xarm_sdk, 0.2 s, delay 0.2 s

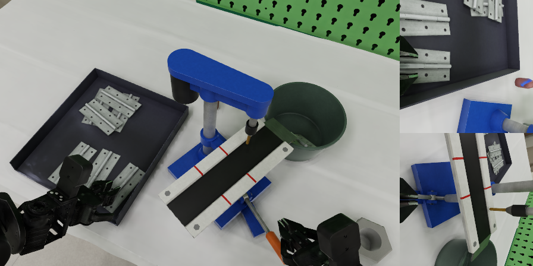R 431 -169 153, 50 64 -58, 79 -62 -1, 0. L 370 223 38, 71 -11 -69, -15 -99 0, 19. Camera 216 -96 772, 46 23 -86, 45 -89 0
right.set_servo_cartesian([431.5, -169.5, 152.8, -179.2, -54.3, 51.3])
right.set_gripper_position(0)
left.set_servo_cartesian([370.0, 222.7, 37.6, 179.6, -46.2, -8.2])
left.set_gripper_position(151)

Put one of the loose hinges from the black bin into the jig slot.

right.set_servo_cartesian([413.6, -177.7, 141.0, -179.7, -51.1, 50.3])
left.set_servo_cartesian([370.1, 222.5, 37.7, 179.6, -46.2, -8.2])
left.set_gripper_position(146)
